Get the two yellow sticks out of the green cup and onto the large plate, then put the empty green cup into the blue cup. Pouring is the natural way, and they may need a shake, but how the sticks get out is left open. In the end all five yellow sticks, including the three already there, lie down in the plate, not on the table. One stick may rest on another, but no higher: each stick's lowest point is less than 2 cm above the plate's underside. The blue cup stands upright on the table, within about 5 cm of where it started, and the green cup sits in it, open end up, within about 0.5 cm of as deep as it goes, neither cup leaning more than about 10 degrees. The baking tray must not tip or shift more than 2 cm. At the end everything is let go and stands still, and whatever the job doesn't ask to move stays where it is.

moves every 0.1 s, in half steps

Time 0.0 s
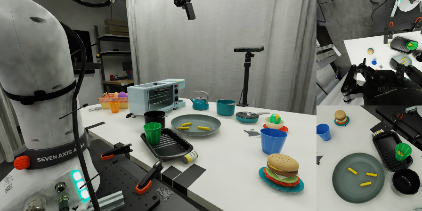C515 R529474345525596486441526576088e402419306

R495518512500506506500
R491536523501510511500
R479576550505524525500
R469606574506534536500
R463630590505542546500
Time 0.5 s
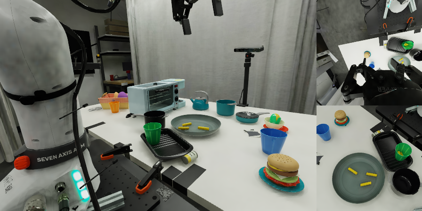C515 R525485351513598487446518583088e408415310

R464640595504546551500
R463644597505550556500
R464642598505552556500
R468636599506554558500
R474634601506556558500
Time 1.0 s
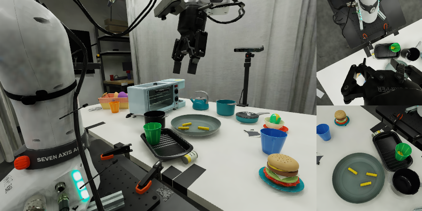C515 R515513368474596494471499596088e431407323

R476632600505558559500
R478632597505558559500
R482628592504558561500
R483624588504558561500
R484618584504558561500
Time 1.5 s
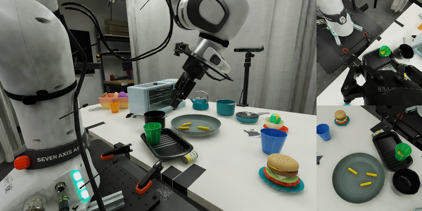C515 R507537384441579514508489599088e460408339

R482612580504558561500
R482598571504556561500
R483586564505554559500
R489568553506546552500
R494552545505540546500
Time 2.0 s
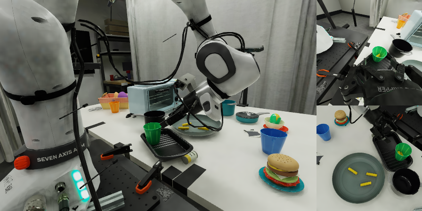C515 R501556395426555538543495590088e483420351

R500532537504530535500
R503518531505522525500
R506502526504514517500
R508492522504508511500
R509486518502506507500
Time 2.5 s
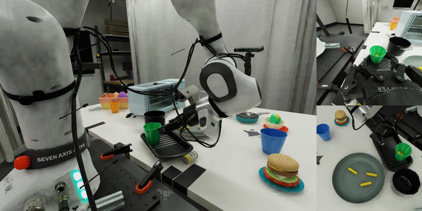C515 R500562398424546546552500585088e492427354

R508484515503504505500
R508484512503504505500
R507484511502504507500
R506488508500504506500
R505494504
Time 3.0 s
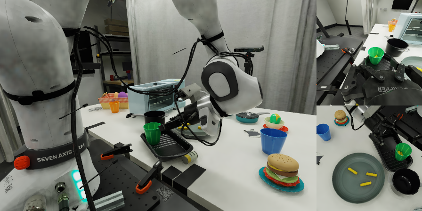C515 R501560399424544548553500585088e492427354

R502498504
hold
hold
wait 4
R492510504
R484522507
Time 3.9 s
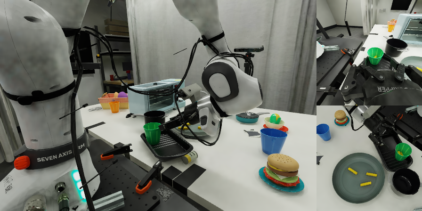C515 R500560400424543548554501584088e492428354

R465532517
R450542525
R443540527
R442532525499498492500
R448522521501498490500
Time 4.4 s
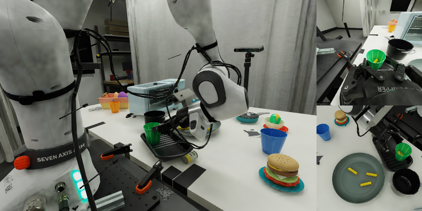C515 R493564406423541549554503584088e493430357

R455516517501498490500
R460510513501498490500
R461508512501498490500
R467506508499498489500
R471504504500498487500
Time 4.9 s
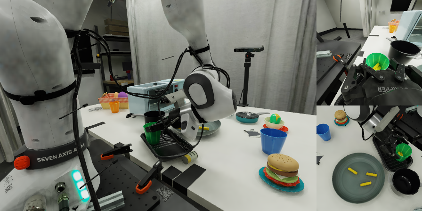C515 R486566410422540548554503584088e492430359

R480502499500498487500
R487500494500500487500
R492500491500500487500
R493502489501500490500
R493502489501498490500
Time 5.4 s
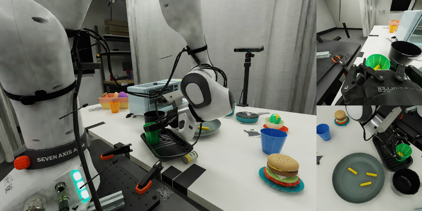C515 R485566411423541549554503584088e491429359

R493502489501498490500
R494502492501498490460
R494498495501498493460
R497498497501500496460
R498500499500500497460
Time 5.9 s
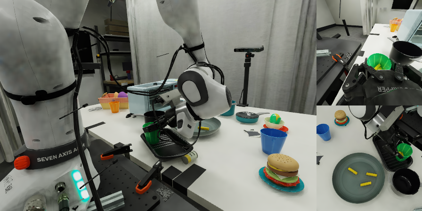C515 R484566410424544548554500584079e489427358

R501502498500500500460
R501502498499500502460
hold
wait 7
R503480503
R507460504
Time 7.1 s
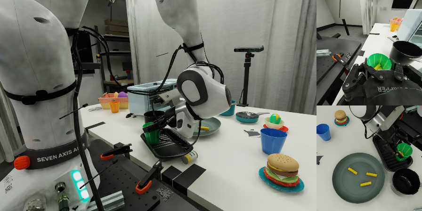C515 R484566409425544548554500584079e488426358

R531422519503500497490
R557388532505500491490
R592384549512500479490
R614392560517498467490
R628422566521498460490
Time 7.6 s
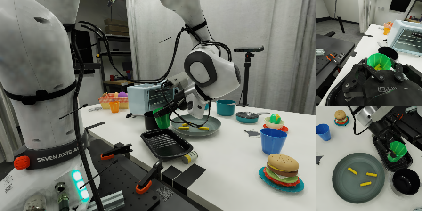C515 R498550418430548553554487583079e482421355

R636448571522498458490
R644480575526500454490
R649502581530500449490
R650522585532500446490
R651536588533500442490
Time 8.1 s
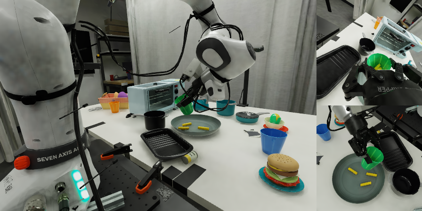C515 R525545432448558563547458578079e483421355

R643550585535500440490
R634556580536500439490
R612556563534500445490
R594552550530500449490
R569542533524500460490
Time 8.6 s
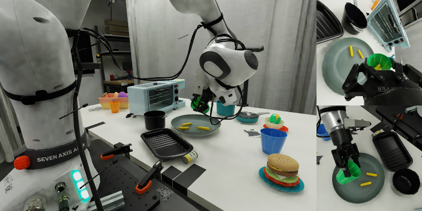C515 R545553445468558575528430566079e490429360

R553530524519500469490
R537516513512500479490
R526508509508500488490
R520502504505500491490
R517500504504502493490
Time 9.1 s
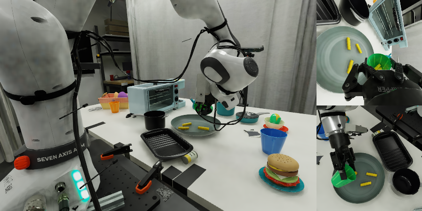C515 R548556447472556578521424562079e493432361

R515500504502502494490
R513502503
R512502502
R508502499
R506502500
